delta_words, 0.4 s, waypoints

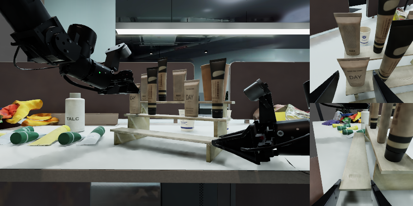R 136 77 353, -82 17 55, 56 1 83, 49. L -73 -31 524, 62 30 72, 76 0 -65, 51. Camera 116, 0 0 100, 100 0 0

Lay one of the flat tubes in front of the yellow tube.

R tipaway 0 close 7 L right 9 down 3 away 14 ccw 1 close 1
